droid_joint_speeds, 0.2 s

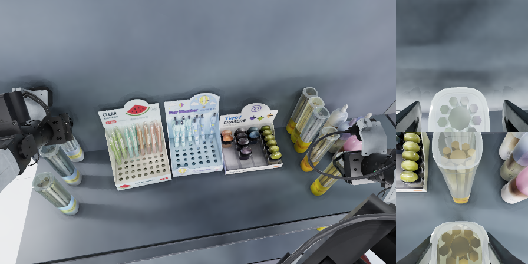R joints -59 78 59 -51 -32 -53, 222 -435 158, 60 2 -80, -1 -100 -3, 38. L joints 5 89 61 -11 4 5, 447 261 172, 77 0 -63, -2 -100 -2, 69. Camera -25 -35 708, 58 -10 -81, -17 -99 0

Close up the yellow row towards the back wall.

[0.00, 0.00, 0.00, 0.00, 0.00, 0.00, 1.00, 0.00, 0.00, 0.00, -0.01, 0.00, 0.00, 0.29]
